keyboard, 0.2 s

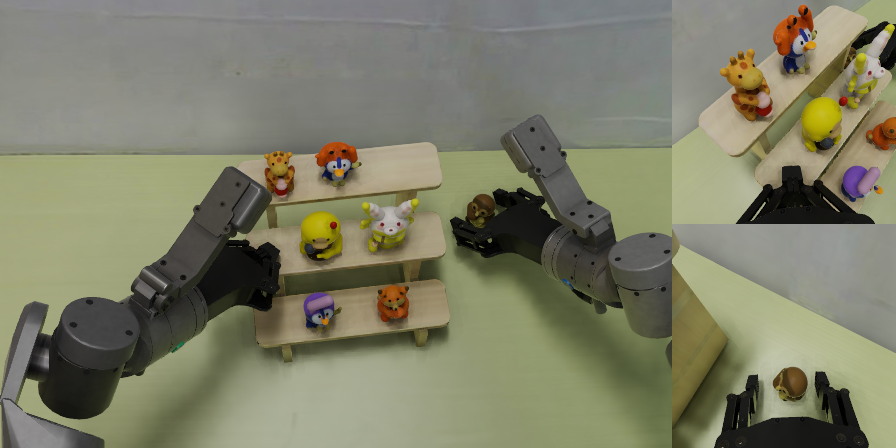R 162 877 465, -44 64 63, 82 0 57, 55. L -65 797 376, 48 61 63, 79 1 -61, 0. Camera 905, 0 89 46, 100 0 0

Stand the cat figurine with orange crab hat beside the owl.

R> d3 r22 s4 x1
